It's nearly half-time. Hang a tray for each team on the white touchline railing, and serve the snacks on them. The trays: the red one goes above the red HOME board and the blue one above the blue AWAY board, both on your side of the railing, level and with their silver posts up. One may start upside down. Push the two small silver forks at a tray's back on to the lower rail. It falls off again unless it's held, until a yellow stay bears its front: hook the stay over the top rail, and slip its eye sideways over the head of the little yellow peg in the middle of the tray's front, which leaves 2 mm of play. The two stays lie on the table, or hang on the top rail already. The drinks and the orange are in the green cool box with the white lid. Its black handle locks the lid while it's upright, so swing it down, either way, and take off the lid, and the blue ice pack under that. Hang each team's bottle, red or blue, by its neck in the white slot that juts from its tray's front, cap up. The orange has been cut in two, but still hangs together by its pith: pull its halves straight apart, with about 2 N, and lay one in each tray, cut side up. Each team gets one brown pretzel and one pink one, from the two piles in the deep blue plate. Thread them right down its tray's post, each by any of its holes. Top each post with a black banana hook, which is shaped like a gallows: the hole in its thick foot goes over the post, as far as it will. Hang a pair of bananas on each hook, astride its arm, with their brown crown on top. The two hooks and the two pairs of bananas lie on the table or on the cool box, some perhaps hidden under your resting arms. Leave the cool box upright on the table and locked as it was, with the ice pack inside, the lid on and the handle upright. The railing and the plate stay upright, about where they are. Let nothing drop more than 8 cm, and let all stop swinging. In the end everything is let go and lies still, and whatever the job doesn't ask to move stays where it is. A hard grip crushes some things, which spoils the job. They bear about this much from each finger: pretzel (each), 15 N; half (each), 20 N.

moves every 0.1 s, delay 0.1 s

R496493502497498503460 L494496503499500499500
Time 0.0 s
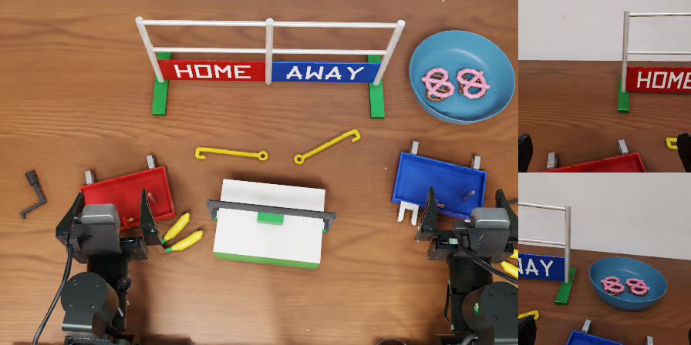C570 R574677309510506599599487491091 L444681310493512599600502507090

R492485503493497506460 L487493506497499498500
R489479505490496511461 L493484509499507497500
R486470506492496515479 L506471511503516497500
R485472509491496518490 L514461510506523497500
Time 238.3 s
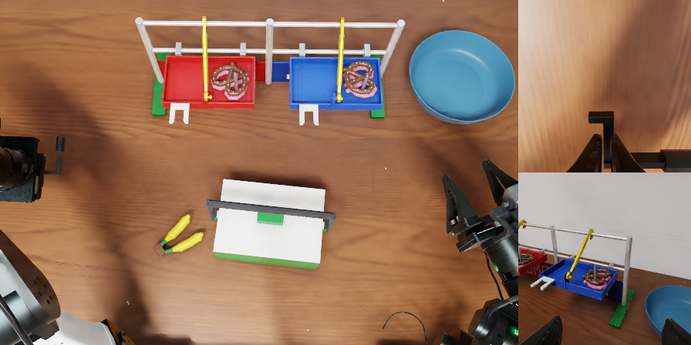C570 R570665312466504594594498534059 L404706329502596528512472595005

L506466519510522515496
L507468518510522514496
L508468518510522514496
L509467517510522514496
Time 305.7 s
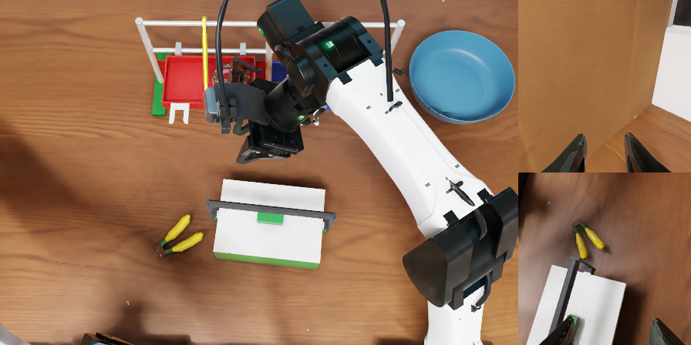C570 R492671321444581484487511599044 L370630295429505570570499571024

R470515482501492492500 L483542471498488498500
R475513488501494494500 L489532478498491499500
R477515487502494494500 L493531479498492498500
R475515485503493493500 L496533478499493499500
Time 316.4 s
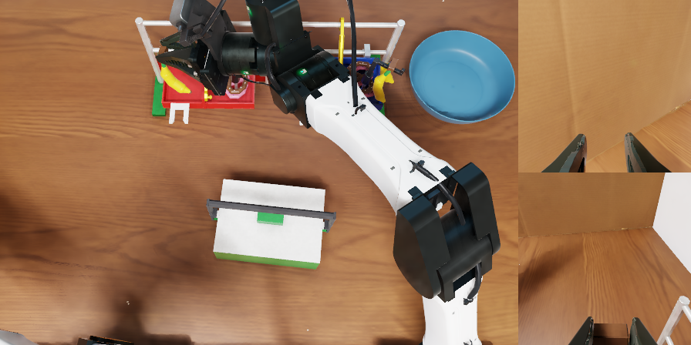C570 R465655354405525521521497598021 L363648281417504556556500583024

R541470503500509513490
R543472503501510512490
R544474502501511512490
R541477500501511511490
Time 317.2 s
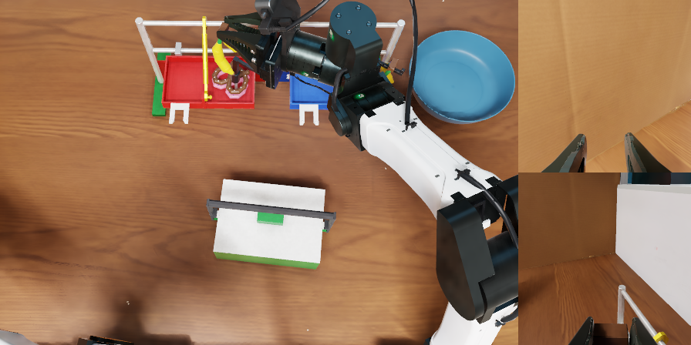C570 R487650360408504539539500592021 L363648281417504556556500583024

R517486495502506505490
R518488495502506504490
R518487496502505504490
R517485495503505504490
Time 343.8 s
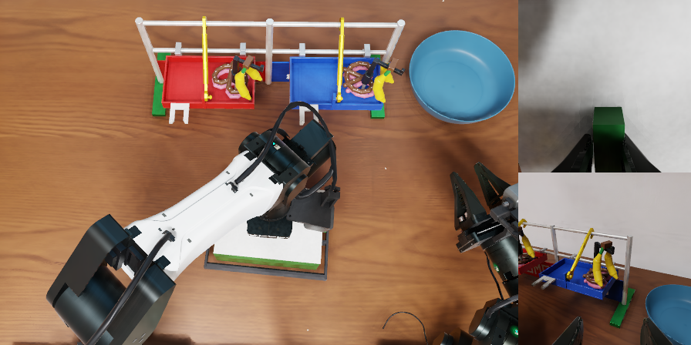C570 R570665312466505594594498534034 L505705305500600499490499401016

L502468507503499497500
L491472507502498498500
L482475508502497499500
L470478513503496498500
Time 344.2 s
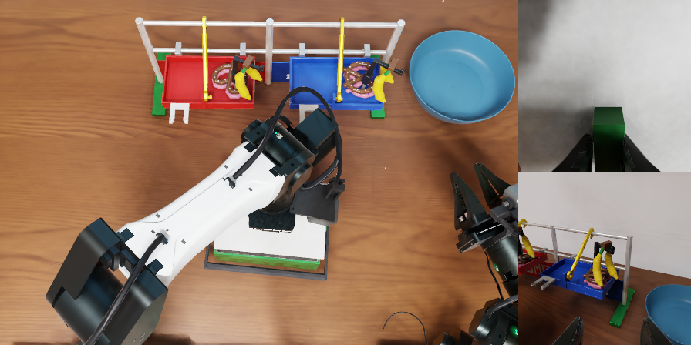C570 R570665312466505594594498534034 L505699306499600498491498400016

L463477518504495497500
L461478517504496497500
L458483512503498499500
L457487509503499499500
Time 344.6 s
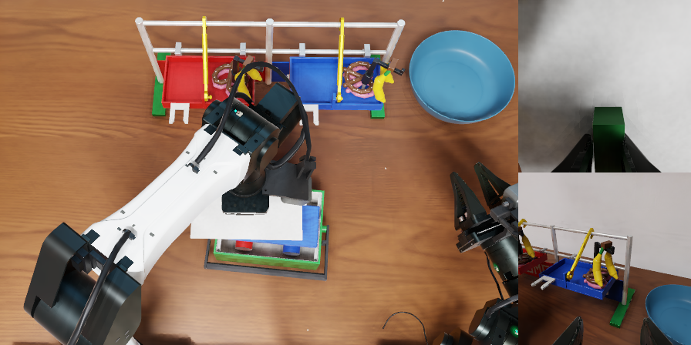C570 R570665312466505594594498534034 L495694312500600499498499400016

L453489506503499500500
L464493501
L463495498501501501500
L458498497501501501500
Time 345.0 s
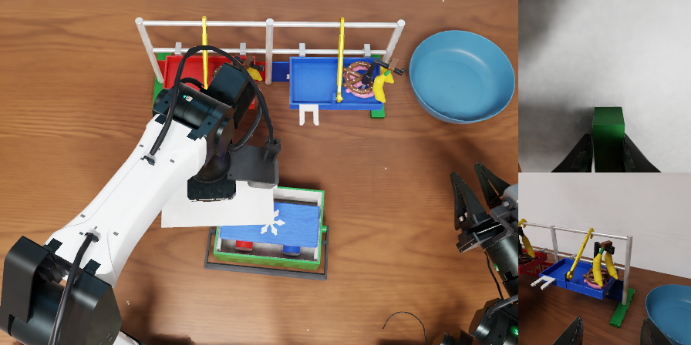C570 R570665312466505594594498534034 L483691316501600502502502400016

L450498497501499502500
L463497496
L465502496500502502500
L460507495499502502500
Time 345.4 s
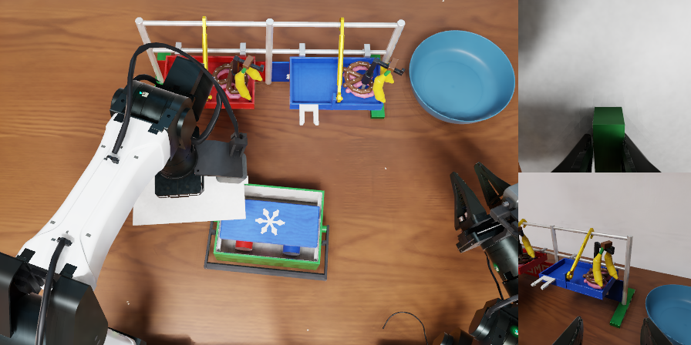C570 R570665312466505594594498534034 L472691317501600502505502400016

L452511495499501503500
L465507495500503502500
L472513500501506502500
L472521504501508502500
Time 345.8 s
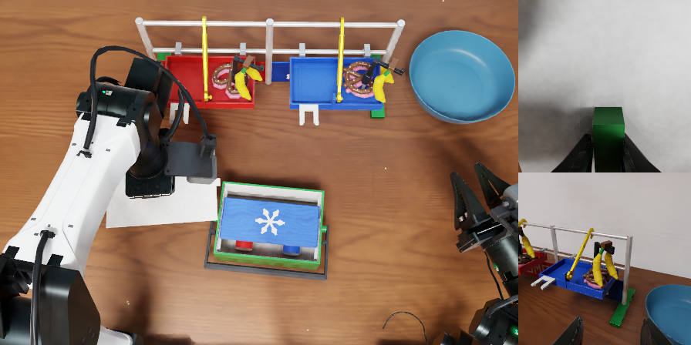C570 R570665312466505594594498534034 L460694318500600499506499400016

L467529506499509503500
L475524500497508503500
L484530501497509503500
L490531505498510501500
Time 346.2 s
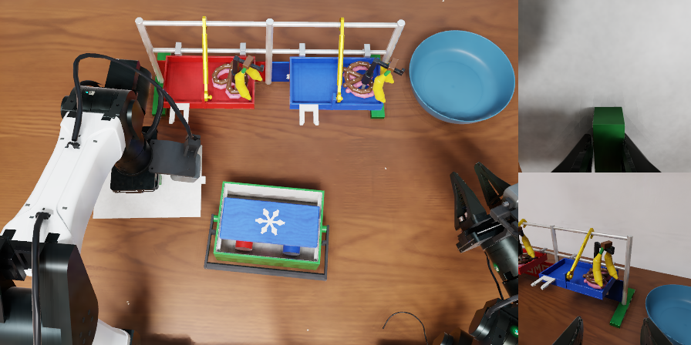C570 R570665312466505594594498534034 L454701322500600502499502400016

L490534506498509501500
L490532502497508501500
L492521497497506501500
L493518494497504501500
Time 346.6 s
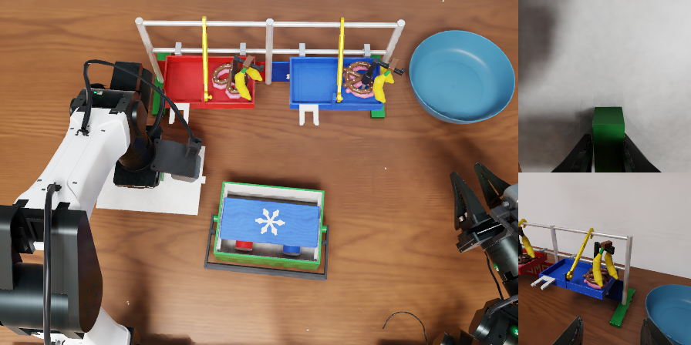C570 R570665312466505594594498534034 L453709327500600502492502400016

L494517494
L494519494498501500500
L494515491
L494513490
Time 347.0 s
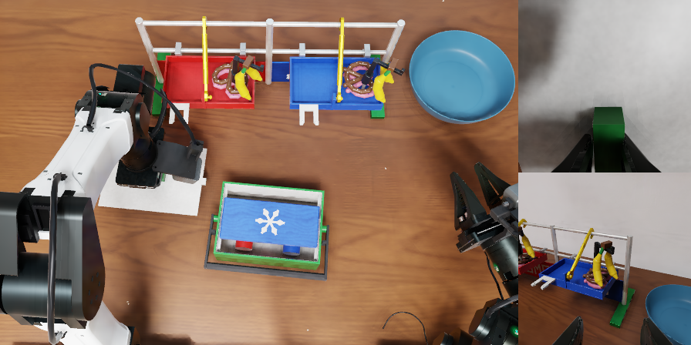C570 R570665312466505594594498534034 L453713328500600502490502401016

L495513491498501500500
L496515491
L496515490
L497515490
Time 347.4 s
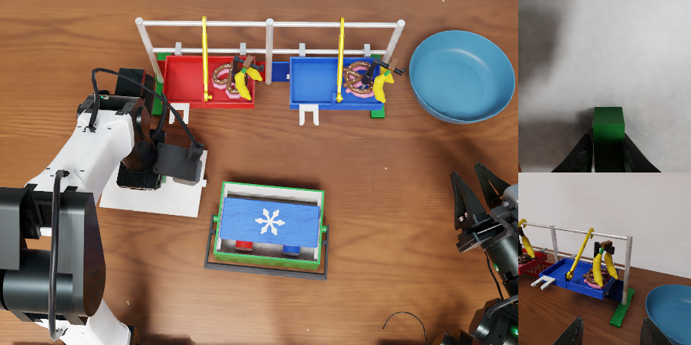C570 R570665312466505594594498534034 L453716328500600502489502401016

L497512491
L497509490
L497507490
L497506491
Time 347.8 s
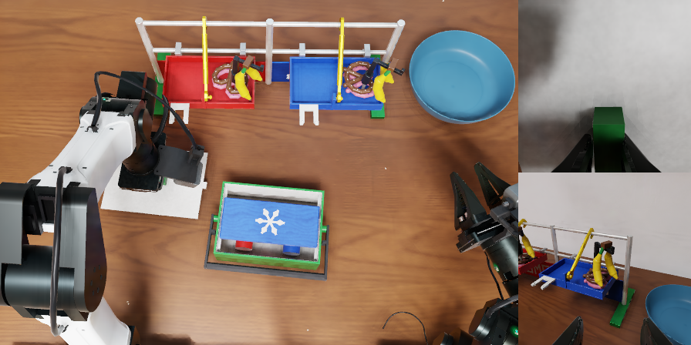C570 R570665312466505594594498534034 L453718328500600501489501401016

L497506491
L497506491
L497504493
L497502496
L498500499
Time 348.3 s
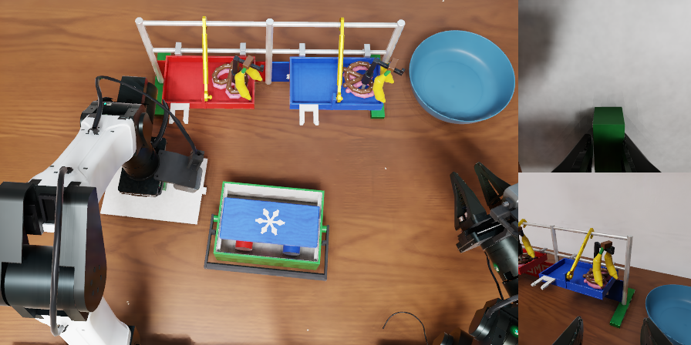C570 R570665312466505594594498534034 L452720326500600499489499401016

hold
hold
hold
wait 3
R489495509497495500540 L500499500501500500526
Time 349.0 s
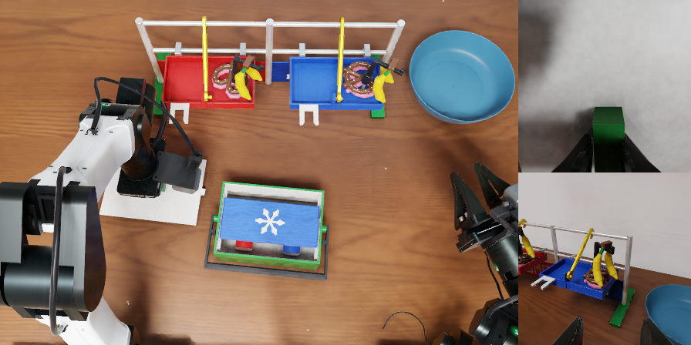C570 R570665312466505594594498534034 L452720325500600499489499401016

R477489517494490500540 L500498500501500500526
R479488517495490499533 L500498500501500500514
R480493518493493496516
R478502520488493495508
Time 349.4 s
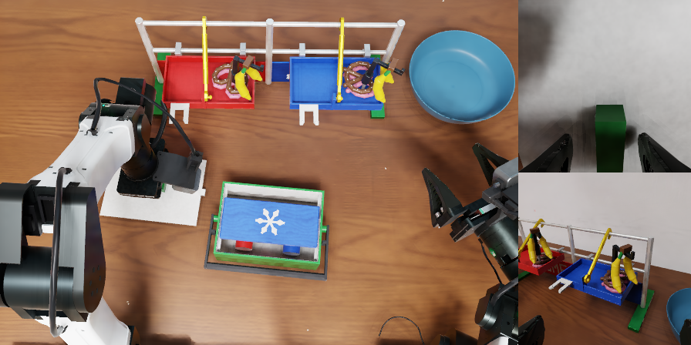C570 R564663316456511589590503544084 L452720325500600500489500401041

R473505522487492492500 L499490504502500500500
R473505522488492489500 L498481509505499500500
R471507518489491487500 L496475504504496499500
R471508516490491486500 L495471498503494498500
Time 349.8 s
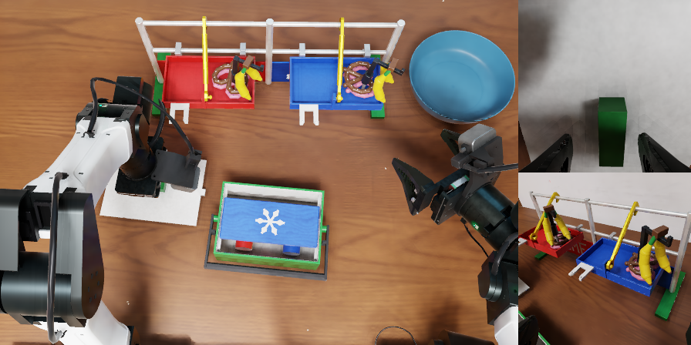C570 R554667321447531579585510552088 L451717325500600502489502401041

R470509512491490485500 L496474503507490496500
R470510510492489485500 L498477509511485493500
R469511508493489484500 L499481508511482491500
R469511505493488484500 L500486504510481490500
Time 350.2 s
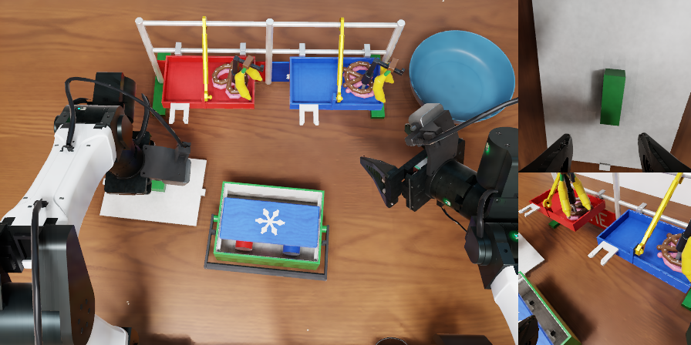C570 R544672324443550565578509562088 L449709326504599510499510401041

R470511502494487484500 L501489503509481489500
R470511501495487484500 L502489503509481488500
R470512498495486484500 L501488503509481487500
R471513497495486483500 L501487503509481486500
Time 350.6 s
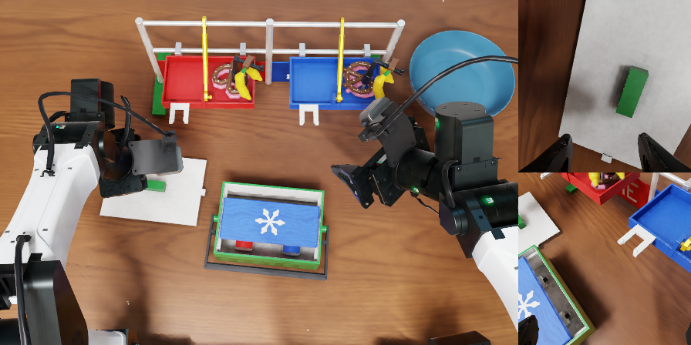C570 R533676323443566549569506572088 L448704328510596525518523404041

R472512495496485483500 L501486503510482486500
R472512494497485484500 L501486502510482485500
R473512492497484484500 L501486501509482485500
R474513490497484484500 L501486501509483484500
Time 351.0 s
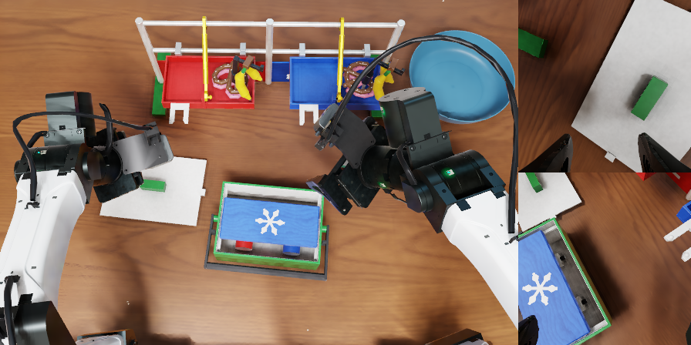C570 R523682318450581531556503583088 L447698329517589542541533415041

R475513489498483484500 L501486501509484483500
R476513488498483485500 L501485500509484483500
R477512487498483485500 L502485499509485482500
R478513486498483485500 L502484498509485482500
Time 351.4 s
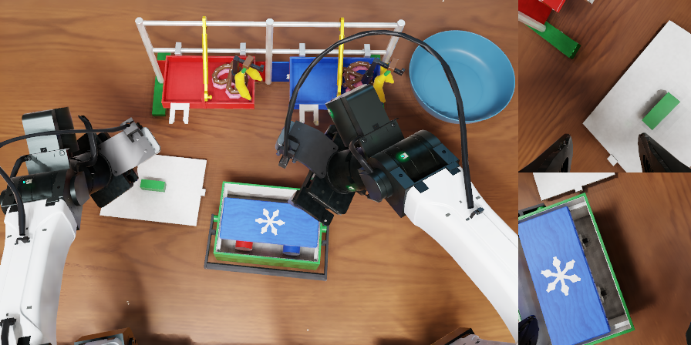C570 R516685314458589519543501590088 L446693330521580556556537426041

R478513485499482485500 L501484497509486481500
R479513484499482485500 L501484497510487480500
R484517482498482484500 L501484496510488480500
R488521482498483484500 L502484494509489479500
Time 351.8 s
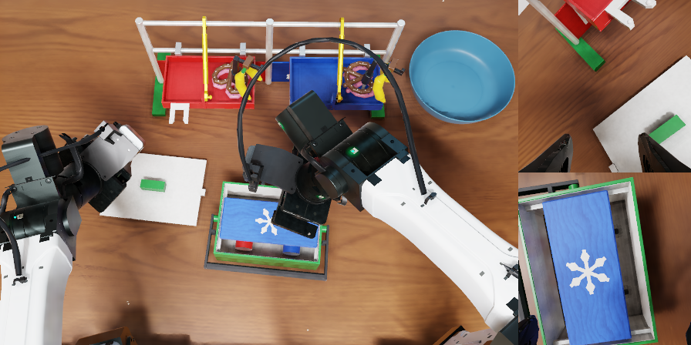C570 R510689307471595508525500597088 L444686329523567570572537441041

R491521487499486487500 L503483493509490479500
R492518493501489490500 L503482493510491479500
R495511498502493494500 L504482491511492477500
R497506500501495497500 L504481490511493476500
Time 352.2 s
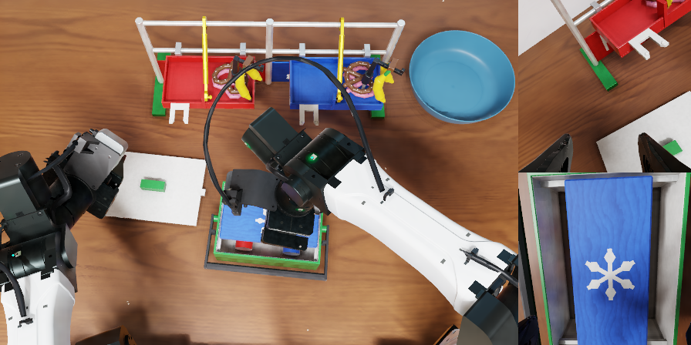C570 R508695303482598502513500599088 L443679327525551583583532455041

R497503500501496498500 L506481488511495475500
R497503499500497499500 L507481487511497474500
R497503499500497499500 L508484484510499475500
R497503499 L509487484507501476500
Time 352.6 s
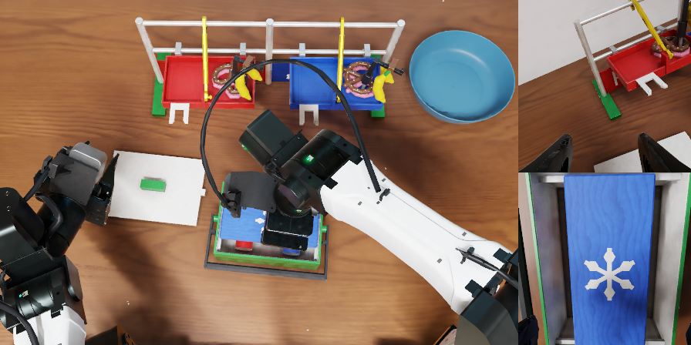C570 R508696303484599503511499599088 L443670323527528592591522466041

R497502499 L509490486505502479500
R497501499 L508493489504503482500
L507498490502503485500
L506500491500503487500
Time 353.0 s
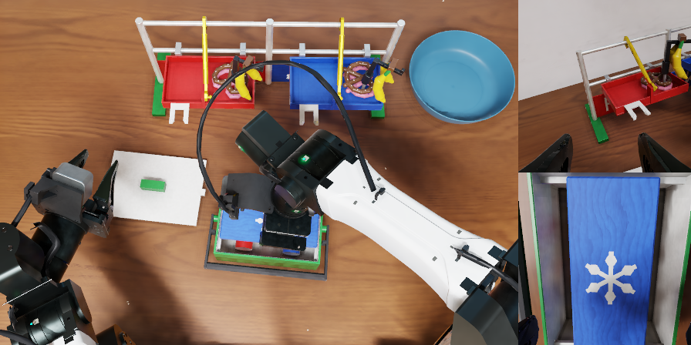C570 R507696303484599503509499600088 L444665318532512594594512467041

L505499493501503489500
L504498494501502491500
L503499493501502491500
L502499494501502492500
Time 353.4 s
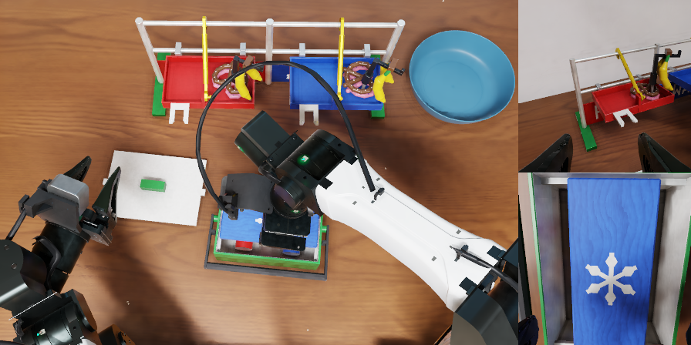C570 R507696303484599503509499600088 L446664315535506594593506465041

L502501497499501493500
L502503499497501494500
L500502501498500496500
L500503501497500496500
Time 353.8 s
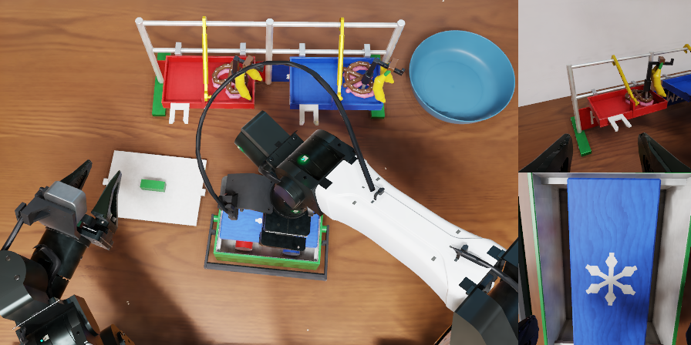C570 R507696303484599503509499600088 L446663314536502593593504464041

L499504502498500497500
L499503502498500497500
L499503502498500497500
L499503502
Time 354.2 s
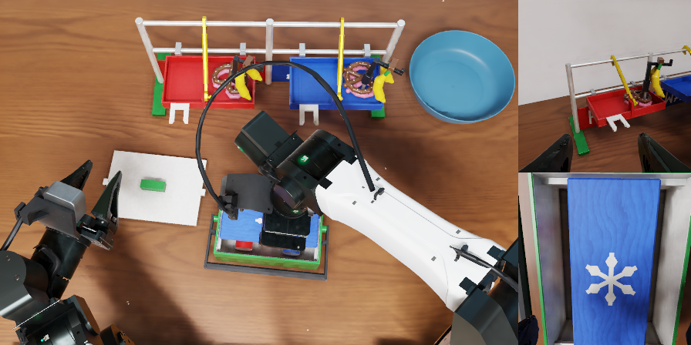C570 R507696303484599503509499600088 L446663314536502593593502464041

L499502501
hold
hold
hold
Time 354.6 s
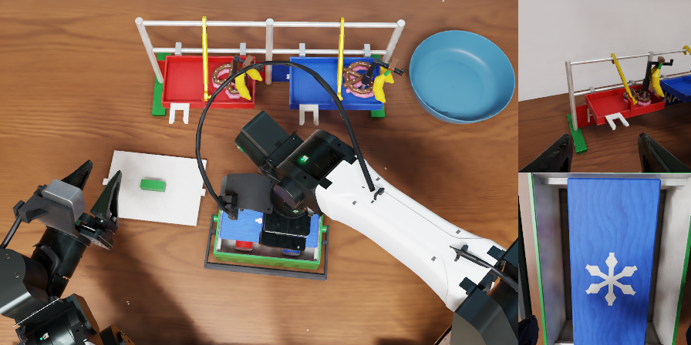C570 R507696303484599503509499600088 L446663314536503593593499464041

R501512498
R502521497
R504523495
R507524492497500497500
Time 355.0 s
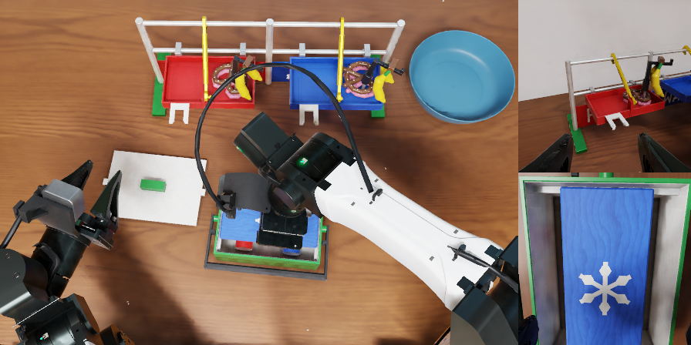C570 R506698304482598505509497600088 L446664314536503593593499464041

R504522494498500498500
R503522494498500498500
R504520493497500498500
R505518494497501498500
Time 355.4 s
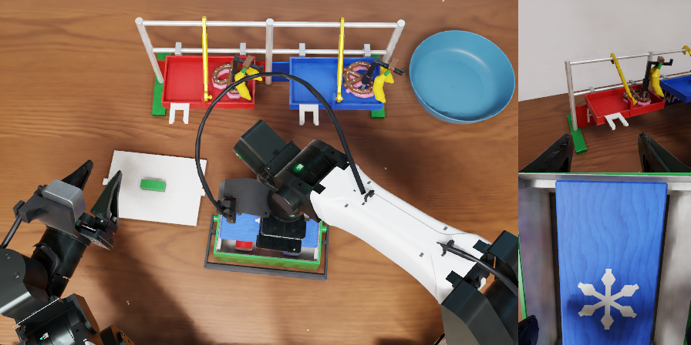C570 R505703304482598504508497600088 L446664314537503593593499463041

R505517494498501498500
R504517495498501498500
R503517495497501498500
R504516495497501498500
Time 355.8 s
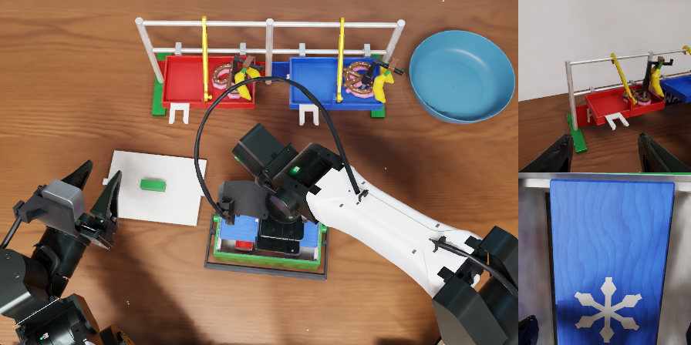C570 R505705304483598504508497600088 L446664314536503593593499464041

R503515496498501498500
R502515496
R502515496498501498500
R504513495497501498500
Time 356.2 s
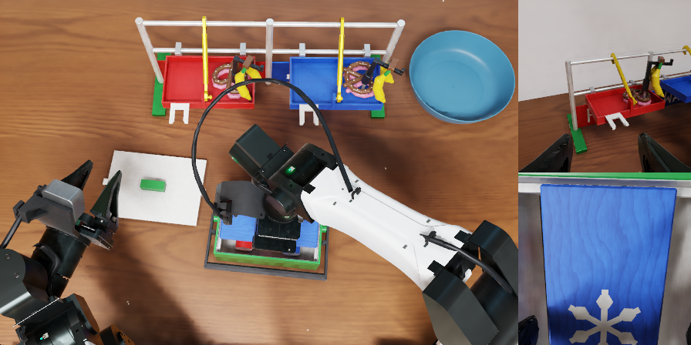C570 R504707305483598504508497600088 L446664314536503593593499464041

R505511495498501498500
R505508496
R505508495
R505508495
R505508495
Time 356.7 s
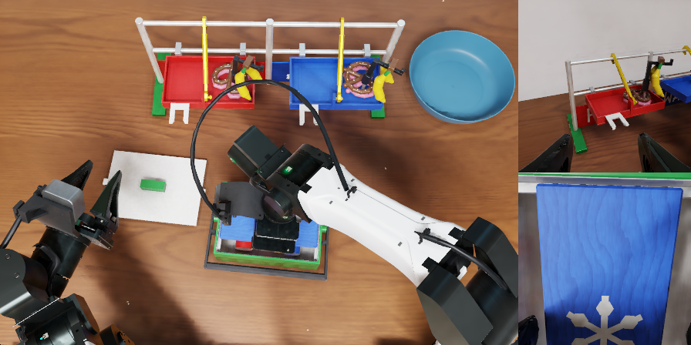C570 R504709304483599503507498600088 L446664314536503593593499464041

R505506496
R503504497
R502502499
hold
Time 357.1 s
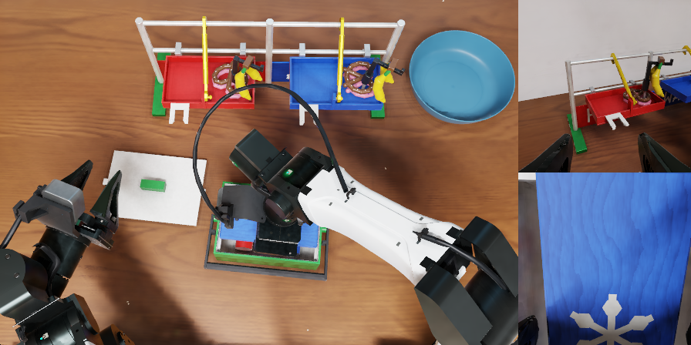C570 R505710303484599502508499600088 L446664314536503593593499464041

hold
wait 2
R500500500500501500495
R500499500500500500495
R500499500500500500490
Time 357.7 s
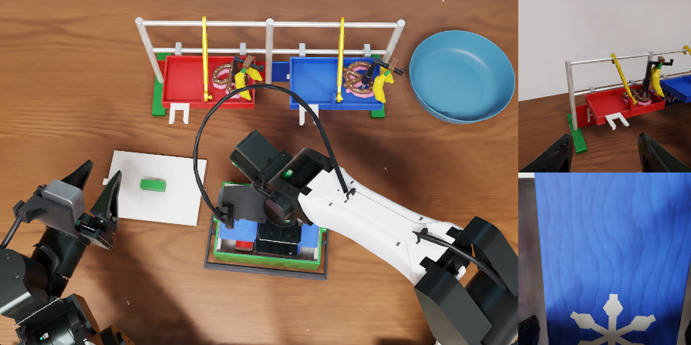C570 R505711303484599502508499600085 L446664314536503593593499464041

R500499500500500500490
R500499500500500500490
R500499500500500500490
R500499500500500500490
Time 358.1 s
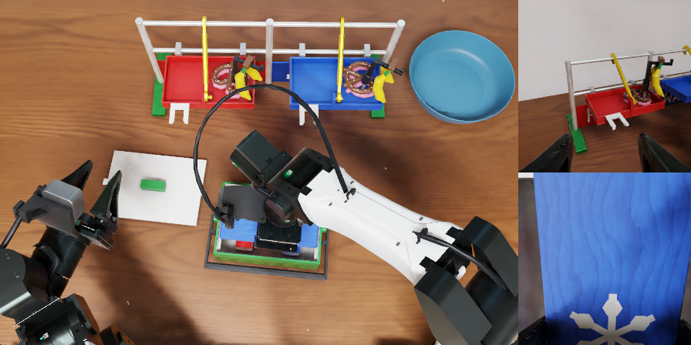C570 R505711303485599502509499600073 L446664314536503593593499464041

R500500500500500500495
R500499500500500500495
R500499500500500500495
R500500500500500500505
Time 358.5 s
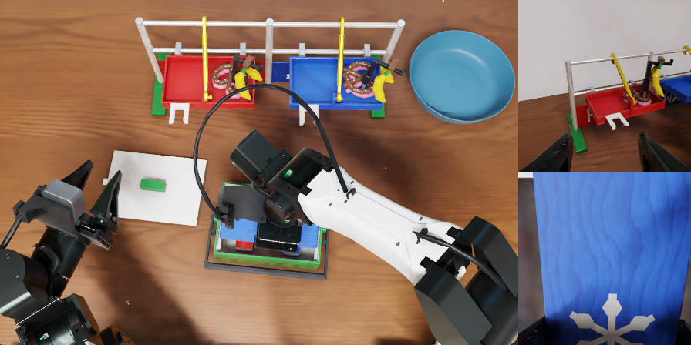C570 R505711303485599502509499600072 L446664314536503593593499464041

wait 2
R498490504501500501500
R497480507502501503500
R496471508503501503500
R494464510503501504500
R504462512504503504500
R513463515504504504500
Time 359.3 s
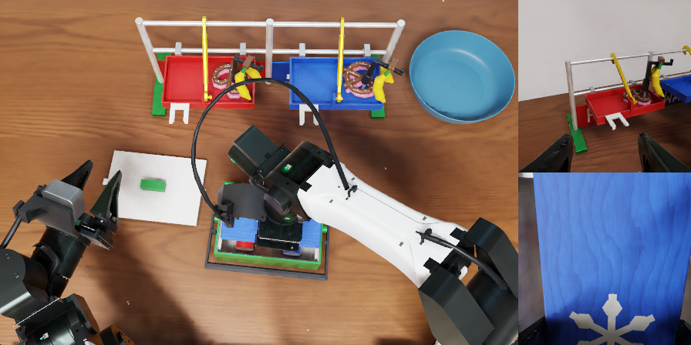C570 R506707303487599500509501600072 L446664314536503593593499464041

R526468518504507504500
R532472520504507505500
R536477518504506504500
R526484510503503503500
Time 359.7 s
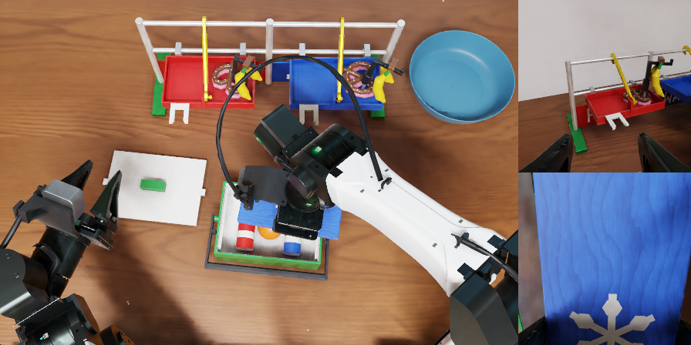C570 R515700307486599502518500598072 L446664314536503593593499464041

R528490503501502503500
R534493500500503503500
R542492500500505503500
R528491500501503503500
